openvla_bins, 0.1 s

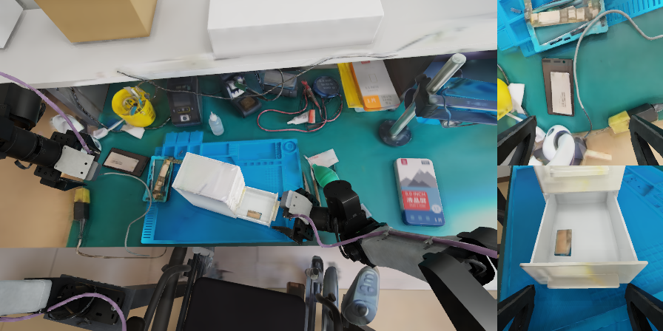R 85 128 673, -79 0 61, 29 -88 38, 76. L -392 2 620, 25 28 93, -28 94 -21, 80. Camera 698, -9 -39 -92

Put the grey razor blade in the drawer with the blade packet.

135 125 117 124 136 132 216 128 128 128 128 128 128 229
